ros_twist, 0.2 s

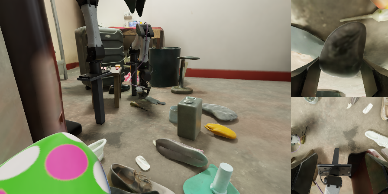R 270 -317 609, 47 1 -88, 1 -100 -1, 87. L 141 136 71, 0 0 -100, -98 -19 0, 67. Camera 545 -1024 490, -30 89 -34, 95 32 0

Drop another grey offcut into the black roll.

right_twist: {linear: {x: 0.000, y: 0.000, z: 0.000}, angular: {x: 0.00, y: 0.00, z: 0.00}}
right_gripper: {position: 0.087}
left_twist: {linear: {x: 0.007, y: -0.005, z: 0.168}, angular: {x: -0.01, y: -0.01, z: 0.00}}
left_gripper: {position: 0.026}
